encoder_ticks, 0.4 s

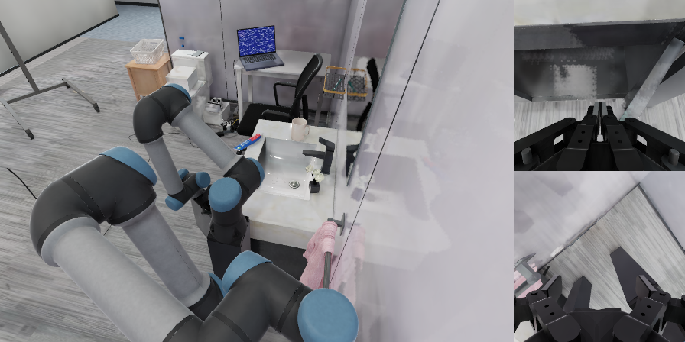R joints -203 -117 116 -89 -91 17, 324 -245 878, -1 0 -100, -64 -77 1, 85. L joints -199 -146 -136 -19 81 166, -163 486 335, 53 -2 -85, -4 -100 0, 1. Camera 269 -397 1557, -16 70 -69, 97 23 0
-261,714,3372,1039,1018,2238,85,-211,381,500,1835,2975,3941,1

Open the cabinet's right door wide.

-261,714,3372,1039,1018,2238,85,-156,386,483,1866,3014,3992,0
